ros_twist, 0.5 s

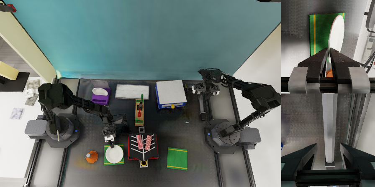R 234 -375 55, -25 0 -97, -3 -100 1, 39. L -77 166 35, -77 -24 -59, -57 -15 81, 2. Camera -232 8 1034, 44 1 -90, 4 -100 1

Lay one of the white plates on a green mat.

right_twist: {linear: {x: 0.000, y: 0.000, z: 0.000}, angular: {x: 0.00, y: 0.00, z: 0.00}}
right_gripper: {position: 0.040}
left_twist: {linear: {x: 0.000, y: -0.001, z: 0.002}, angular: {x: 0.00, y: 0.00, z: 0.00}}
left_gripper: {position: 0.016}
